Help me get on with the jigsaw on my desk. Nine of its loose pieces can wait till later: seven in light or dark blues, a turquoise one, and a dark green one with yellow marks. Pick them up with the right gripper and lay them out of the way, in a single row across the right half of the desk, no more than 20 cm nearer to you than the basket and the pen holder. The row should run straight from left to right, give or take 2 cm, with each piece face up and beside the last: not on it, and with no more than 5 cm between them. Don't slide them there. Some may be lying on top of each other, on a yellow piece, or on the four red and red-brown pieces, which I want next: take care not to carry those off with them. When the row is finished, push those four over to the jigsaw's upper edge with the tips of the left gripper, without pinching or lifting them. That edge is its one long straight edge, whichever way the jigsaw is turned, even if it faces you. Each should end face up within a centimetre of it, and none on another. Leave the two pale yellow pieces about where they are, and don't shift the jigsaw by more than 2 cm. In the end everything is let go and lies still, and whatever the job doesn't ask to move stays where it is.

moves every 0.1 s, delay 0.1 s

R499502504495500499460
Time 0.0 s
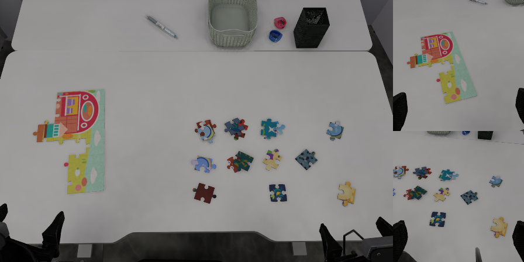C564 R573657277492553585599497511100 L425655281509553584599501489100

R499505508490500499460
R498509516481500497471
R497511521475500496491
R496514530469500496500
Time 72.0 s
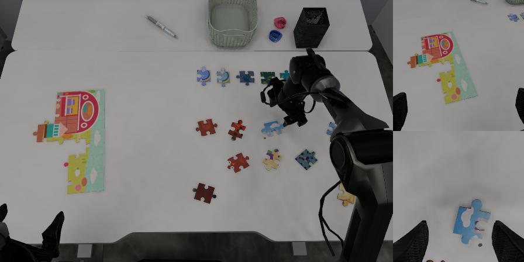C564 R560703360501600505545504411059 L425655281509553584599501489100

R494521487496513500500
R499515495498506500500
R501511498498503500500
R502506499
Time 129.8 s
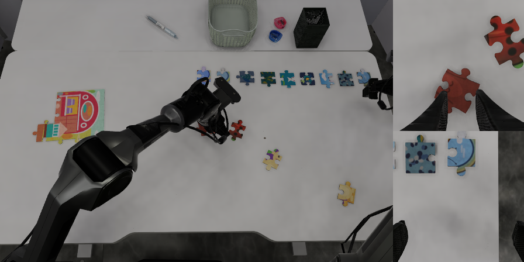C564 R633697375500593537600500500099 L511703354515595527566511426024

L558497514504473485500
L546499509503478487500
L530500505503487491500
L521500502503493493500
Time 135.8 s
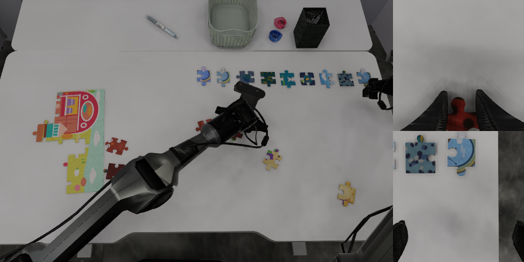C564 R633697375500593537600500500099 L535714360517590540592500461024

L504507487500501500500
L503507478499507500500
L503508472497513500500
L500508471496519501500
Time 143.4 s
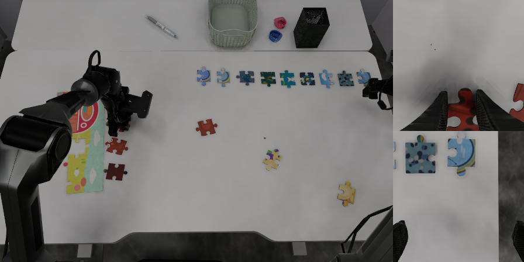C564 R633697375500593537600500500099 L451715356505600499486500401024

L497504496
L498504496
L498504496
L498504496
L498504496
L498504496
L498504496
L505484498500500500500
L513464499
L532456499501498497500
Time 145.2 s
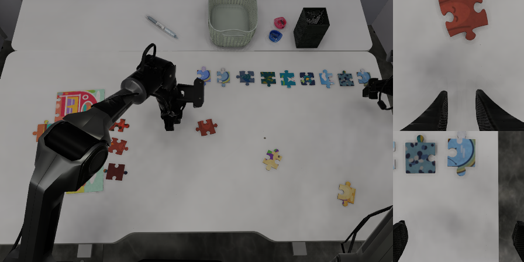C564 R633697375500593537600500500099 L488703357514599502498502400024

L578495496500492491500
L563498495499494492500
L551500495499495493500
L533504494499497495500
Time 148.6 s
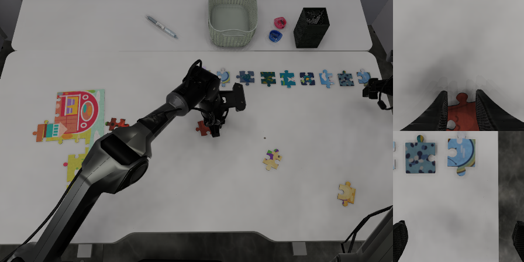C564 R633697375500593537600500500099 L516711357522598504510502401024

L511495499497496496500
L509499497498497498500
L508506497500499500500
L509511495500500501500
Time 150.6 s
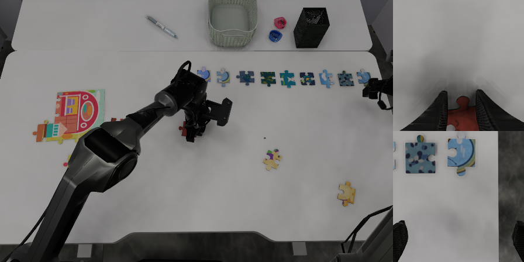C564 R633697375500593537600500500099 L503715352511599498473501404024

L473506496500514506500
L473506497500513505500
L473506498499513504500
L473505499499513504500
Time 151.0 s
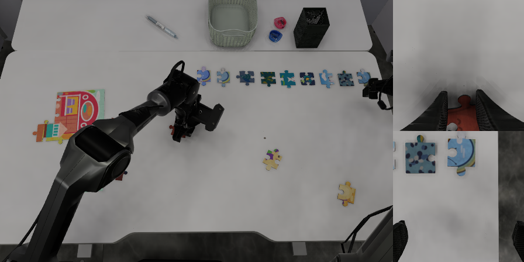C564 R633697375500593537600500500099 L496715352507600498459501409024

L473505500499514503500
L474505500499513502500
L475505501499512501500
L475505502499512501500
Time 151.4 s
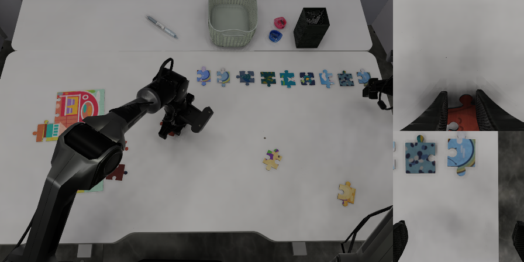C564 R633697375500593537600500500099 L489715353505600498446501416024

L476504503498510501500
L477504504498509501500
L477504503498507501500
L477503502497505501500
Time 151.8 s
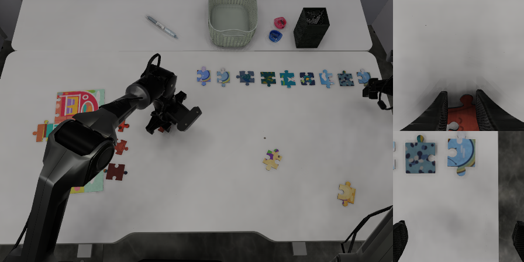C564 R633697375500593537600500500099 L482715356504600498437501422024

L478505503497503501500
L478506504496501501500
L480506505496498501500
L480506506497496501500
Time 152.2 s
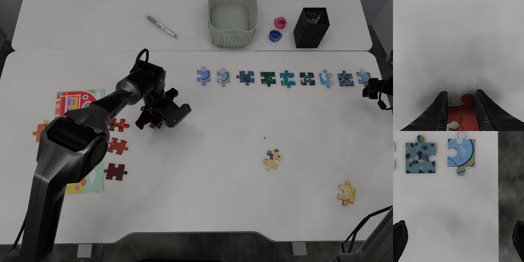C564 R633697375500593537600499500099 L476715358504600497434501425024

L481506508497492501500
L481506508497490500500
L481506509497488500500
L481506508497486500500
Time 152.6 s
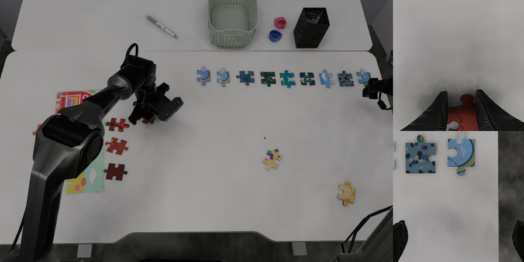C564 R633697375500593537600499500099 L470715362504600497439500420024

L481506508497485500500
L481506507497484500500
L481506506496484500500
L480506506496485500500
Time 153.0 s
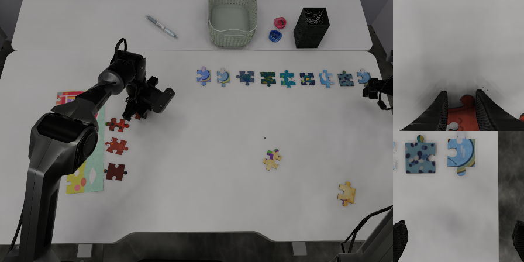C564 R633697375500593537600499500099 L464715367505600498452501412024

L480506504496487500500
L479507503497489500500
L480506501497494500500
L480506499497498500500
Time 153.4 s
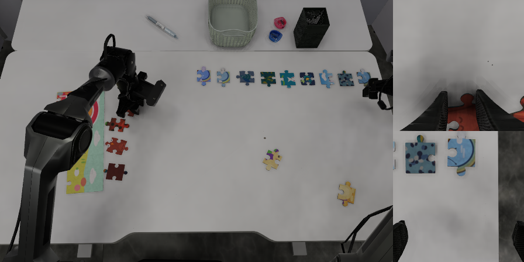C564 R633697375500593537600499500099 L458715369505600498463500407024

L483506498
L486505497
L490505498498500501500
L493504499499500502500
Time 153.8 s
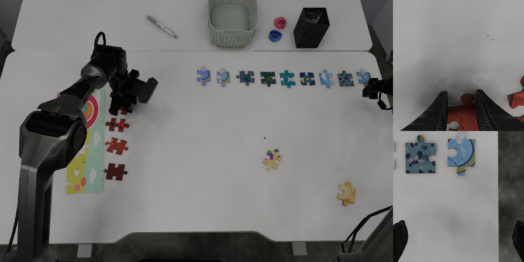C564 R633697375500593537600499500099 L453715371506600498464500407024

L495504498
L497504498
L497504498
L497505498
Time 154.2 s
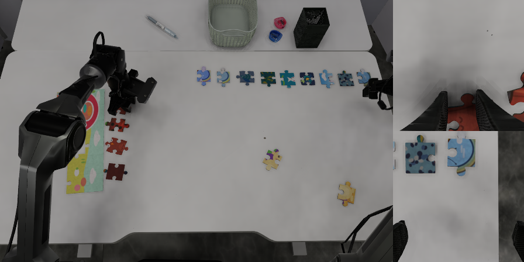C564 R633697375500593537600499500099 L452715371505600498464500407024

L497504498
L497504498
L497504498
L498504498
L497505498
L498504498
L498504498
L498504498
L498504498
L498504498
L495506497
L493507497497500500500
L490507497
L487506498
L489505498498499501500
L493504498499500501500
L496504497
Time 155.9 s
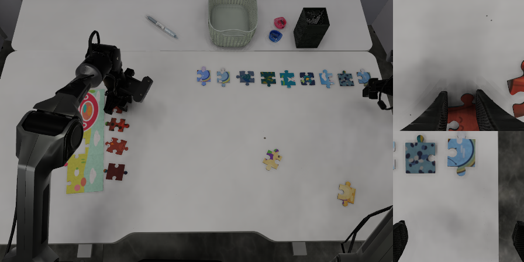C564 R633697375500593537600499500099 L449715372505600498464500407024

L497505497
L497505497
L497505497
L497504497
L497504497
L497504497
L497504497
L504485495500499500500
L511466492501499500500
L526450492504499498500
L540437494508499495500
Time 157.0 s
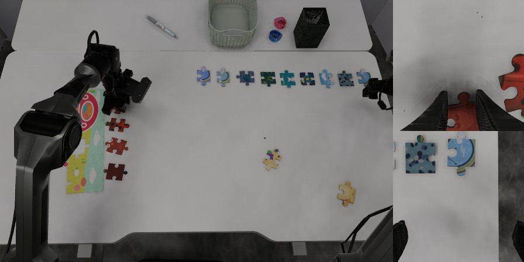C564 R633697375500593537600499500099 L448714371503600497464499407024

L553437500512500493500
L557443503514501493500
L545468500506500496540
L534488497500500498540
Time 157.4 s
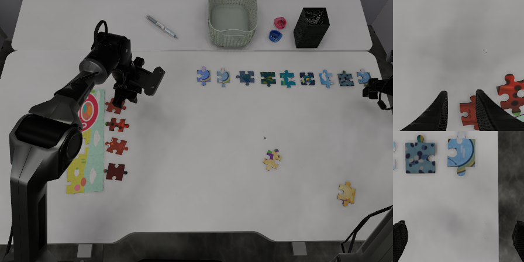C564 R633697375500593537600499500099 L461697370507600507464509407030

L516498498498500499540
L504502498498500500540
L502497500500500499530
L503492501501500499514
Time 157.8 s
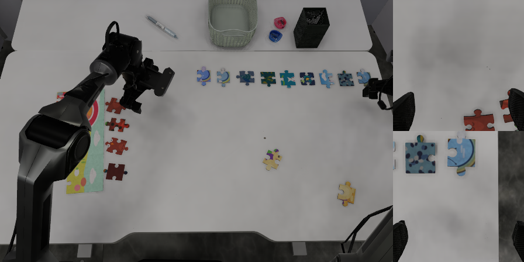C564 R633697375500593537600499500099 L465698369506600505464507407091

L505491501
L505491501
L505491501
L505491501
L505490501
L505490501
L505490501
L505490501
L505490501
L505491501
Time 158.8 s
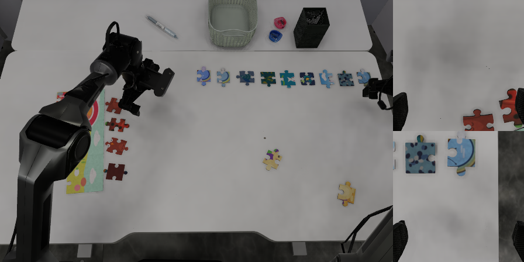C564 R633697375500593537600499500099 L465699369506600505464507407099

L505491502
L505491502
L504491502
L504492501
L504492501
L504492501
L504492501
L504492501
L504492501
L503493501
L503494501
L503496501
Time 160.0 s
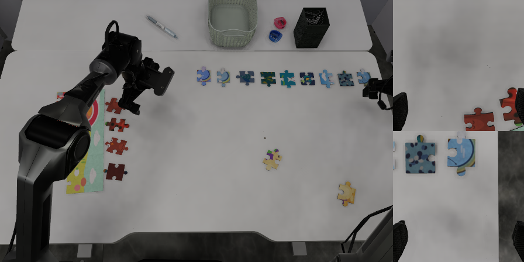C564 R633697375500593537600499500099 L465697369506600506464508407099

L503496501
L503496500
L503497500
L502497500
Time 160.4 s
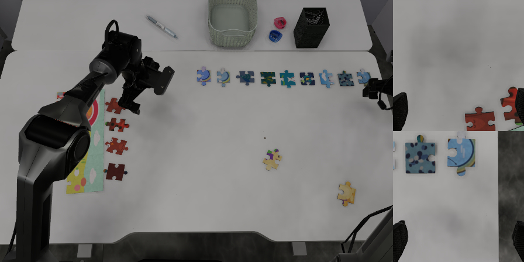C564 R633697375500593537600499500099 L465697369506600506464508407099

L503497500
L503497500
L503497500
L503498500
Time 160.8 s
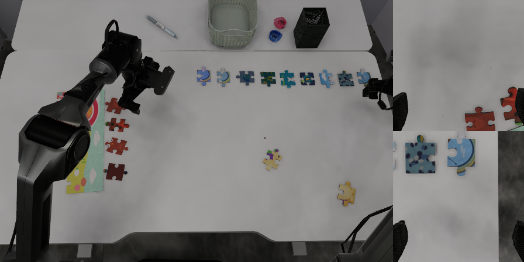C564 R633697375500593537600499500099 L465697369506600506464508407099

L503498500
L502498500
L502498500
L502498500
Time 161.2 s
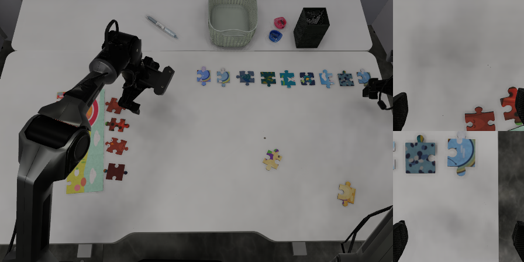C564 R633697375500593537600499500099 L465697369506600506464508407099

L503498500
L503498500
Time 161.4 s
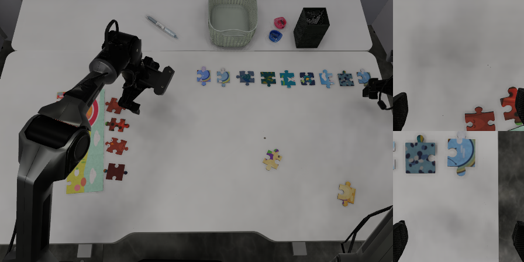C564 R633697375500593537600499500099 L465697369506600506464508407099

done
